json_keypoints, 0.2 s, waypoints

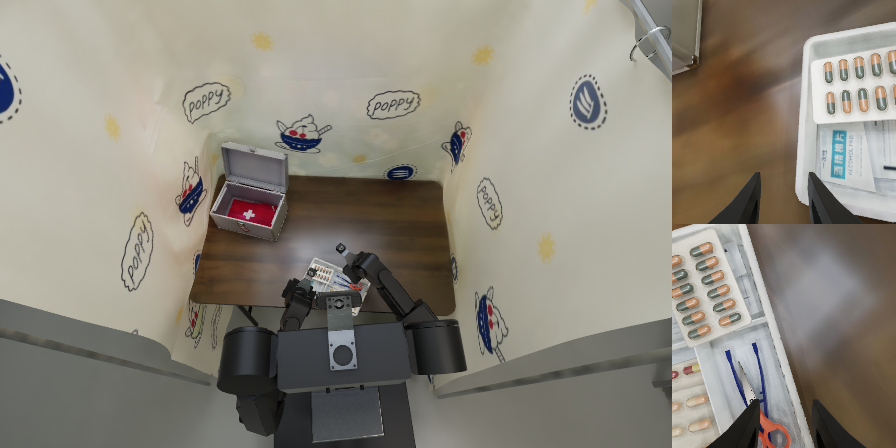R 352 -63 84, 29 27 -92, 70 -72 0, 31. L 315 124 79, 69 3 -73, -37 -85 -38, 29. Camera -112 20 1296, 48 -3 -88, -7 -100 0
{"right": {"points": [317.7, -95.4, 194.2, 334.3, -44.6, 83.9, 369.6, -80.9, 84.0]}, "left": {"points": [232.6, 120.3, 166.1, 305.9, 102.9, 69.6, 324.1, 144.5, 88.4]}}

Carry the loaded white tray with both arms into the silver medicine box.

{"right": {"points": [316.3, -95.5, 196.0, 332.6, -44.1, 85.8, 368.3, -80.0, 86.0]}, "left": {"points": [239.4, 112.0, 162.4, 310.5, 94.8, 64.1, 330.1, 136.2, 83.5]}}
